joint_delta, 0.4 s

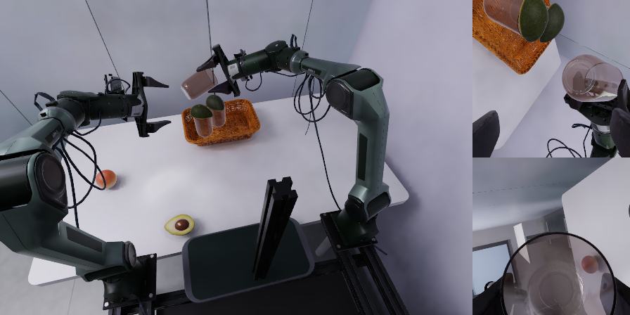R joints 19 118 -98 73 51 3, 457 18 287, 26 89 -38, -20 -34 -92, 67. L joints 4 84 -59 -70 53 -17, 367 152 285, 48 -74 -47, 58 -14 80, 91. Camera -202 70 727, 60 -13 -79, -22 -98 0

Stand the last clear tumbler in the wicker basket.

R460473523352504214494 L452453634690503338501
